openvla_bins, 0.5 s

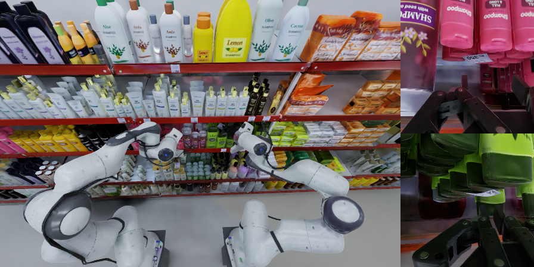R 164 -42 1040, -36 -35 87, -92 29 -26, 14. L -192 -1 1044, -9 -29 95, -99 9 -6, 60. Camera 1276, 1 -66 -75

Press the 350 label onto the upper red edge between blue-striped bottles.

123 125 141 127 128 128 41 127 126 143 128 128 129 172
